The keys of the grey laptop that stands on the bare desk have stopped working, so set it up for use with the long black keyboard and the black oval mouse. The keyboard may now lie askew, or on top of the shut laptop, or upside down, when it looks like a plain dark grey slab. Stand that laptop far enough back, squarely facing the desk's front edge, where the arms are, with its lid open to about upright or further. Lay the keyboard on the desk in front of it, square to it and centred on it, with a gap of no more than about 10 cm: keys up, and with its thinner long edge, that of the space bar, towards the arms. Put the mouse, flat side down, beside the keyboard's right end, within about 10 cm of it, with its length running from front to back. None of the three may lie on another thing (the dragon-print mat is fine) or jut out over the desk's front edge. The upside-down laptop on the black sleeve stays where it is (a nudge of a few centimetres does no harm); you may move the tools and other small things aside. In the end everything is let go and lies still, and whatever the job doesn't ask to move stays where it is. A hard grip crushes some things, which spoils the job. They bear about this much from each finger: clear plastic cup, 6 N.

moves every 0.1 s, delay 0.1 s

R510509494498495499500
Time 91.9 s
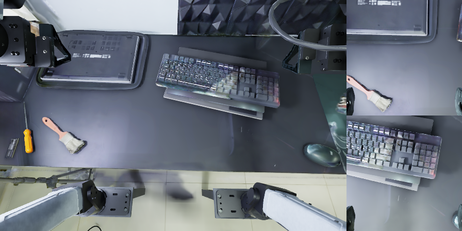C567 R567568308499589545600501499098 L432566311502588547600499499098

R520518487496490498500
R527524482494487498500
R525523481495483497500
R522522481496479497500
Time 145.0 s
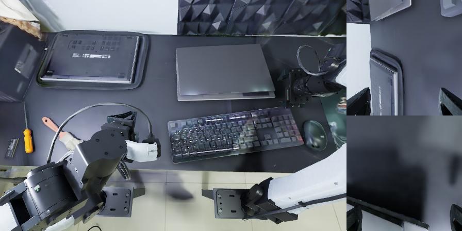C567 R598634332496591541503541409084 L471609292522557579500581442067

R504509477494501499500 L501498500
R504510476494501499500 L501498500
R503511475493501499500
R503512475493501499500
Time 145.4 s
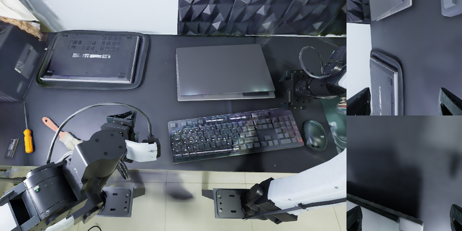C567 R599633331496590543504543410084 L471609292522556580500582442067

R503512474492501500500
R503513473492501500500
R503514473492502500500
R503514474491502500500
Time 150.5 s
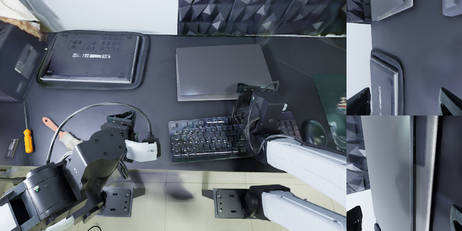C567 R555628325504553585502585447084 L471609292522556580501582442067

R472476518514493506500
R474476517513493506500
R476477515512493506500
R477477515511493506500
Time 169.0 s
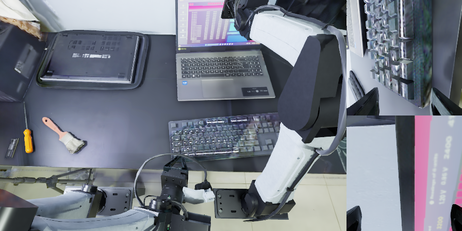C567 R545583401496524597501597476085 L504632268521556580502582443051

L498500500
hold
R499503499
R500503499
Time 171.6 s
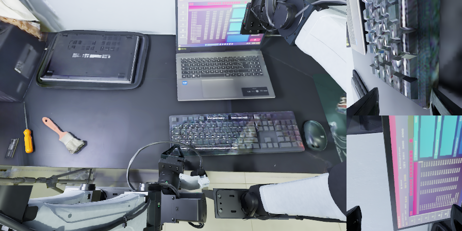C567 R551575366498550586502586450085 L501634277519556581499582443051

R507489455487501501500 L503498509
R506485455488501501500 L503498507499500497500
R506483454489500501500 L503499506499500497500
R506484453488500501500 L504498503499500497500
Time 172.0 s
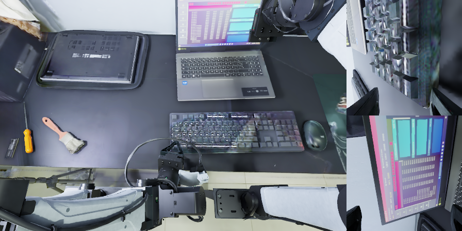C567 R553573355498561579501579439085 L501634279519556581498583444051

R506486453488500501500 L504498502499500497500
R506487453487500501500 L504498502499500497500
R505489452487500500500 L504498502499500497500
R505489453488500500500 L504498501499500496500
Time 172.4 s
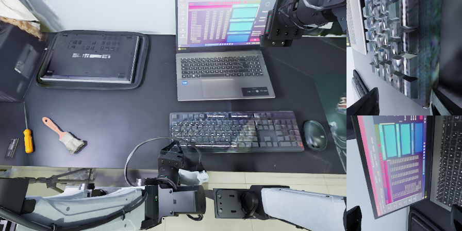C567 R556570345499570572500572430085 L501634280518556581498582443051

R503490456489500500500 L504498500499500497500
R503491461491500500500 L504498500
R501493470494500500500 L504498500
R501494473495500500500 L504498500
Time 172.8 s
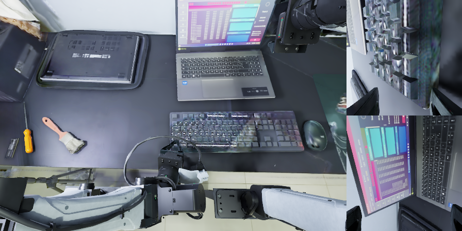C567 R557569336499577564500564423085 L501634280519556580500582443051

R501492475496500500500 L503498500
R502490477497500500500 L503498499
R502489478497500500500 L502499500
R501489478 L502499500
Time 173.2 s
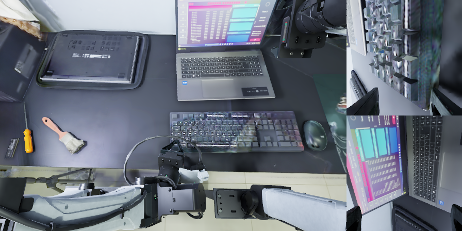C567 R558569333499579561500561421085 L501634280520556580500582443051

R500489478497500501500
R500490478
R500491482
R499493485
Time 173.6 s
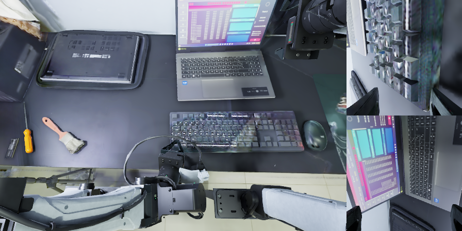C567 R559567330499581559500559419085 L501634280520556580501582443051

R499493487
R499492488
R499492488
R499492489
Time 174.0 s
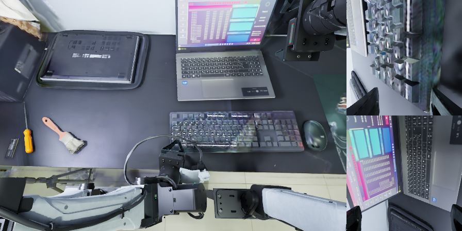C567 R559568330498582558500558418085 L502633280520556580501582443051

R500492490
R500495494
R500500497
R500502500
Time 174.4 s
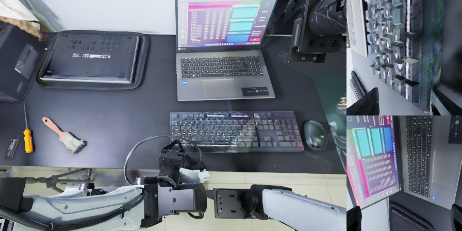C567 R558565327498581559500559419085 L502633280520556580501582443051

hold
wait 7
L498495493
L497490488
L492476486500500499520
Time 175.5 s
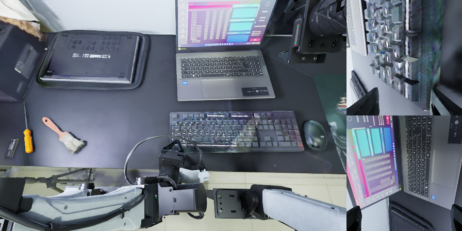C567 R558565327498581559500559419085 L501633279520557580499582442051

L487464488501499498520
L480453492501497499525
L475449494502497501515
L477466497502497504508
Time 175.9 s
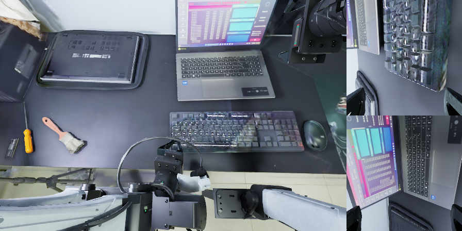C567 R558566327498581559500559419085 L500618275524556579504581442084

L480486499502498505500
L485502501501498507500
L491504500501499504500
L495502500
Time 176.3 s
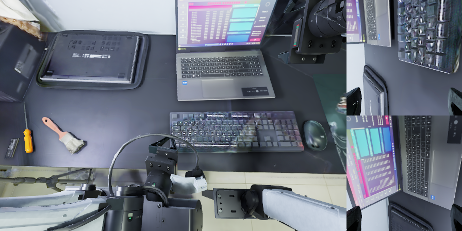C567 R558566327498581559500559419085 L496614275521556580501582442085

L496501500
L497501500
L498501500
L498501500
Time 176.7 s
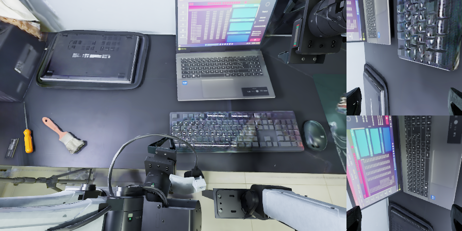C567 R558566327498581559500559419085 L496614275521556580501582442085

L498502500
L499501500
hold
hold
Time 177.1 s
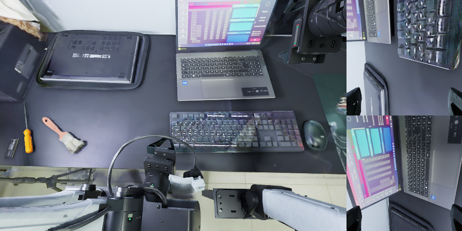C567 R558566327498581559500559419085 L495615275520556581501582443085

hold
hold
hold
hold
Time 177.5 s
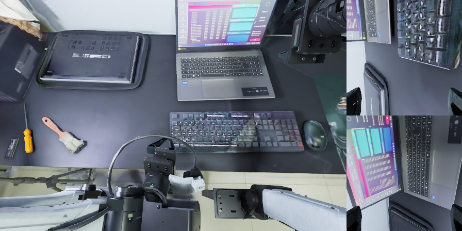C567 R558566327498581559500559419085 L495615275520556581501582443085

hold
hold
hold
hold
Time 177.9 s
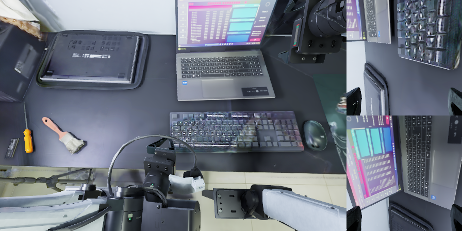C567 R558566327498581559500559419085 L495615275520556581501582443085

hold
hold
hold
hold
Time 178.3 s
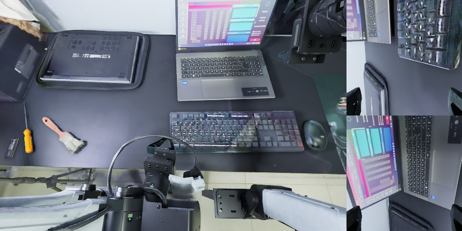C567 R558566327498581559500559419085 L495615275520556581501582443085

done
